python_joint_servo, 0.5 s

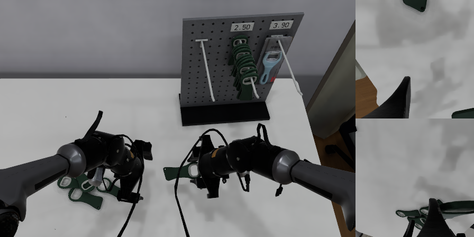R joints 38 101 -58 22 26 101, 291 -29 151, 21 40 -89, -96 -10 -28, 45. L joints -30 102 -55 -13 36 -97, 286 106 121, 9 -26 -96, 97 -20 14, 99. Camera 7 23 844, 53 -1 -84, -1 -100 1
right.servo_j([0.671, 1.771, -1.015, 0.381, 0.454, 1.763])
right.gripper.move(0.045)
left.servo_j([-0.518, 1.774, -0.965, -0.222, 0.621, -1.698])
left.gripper.move(0.099)

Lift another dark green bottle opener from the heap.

right.servo_j([0.621, 1.484, -1.086, -0.175, 0.726, 1.090])
right.gripper.move(0.032)
left.servo_j([-0.372, 1.786, -0.981, 0.065, 0.833, -1.508])
left.gripper.move(0.100)
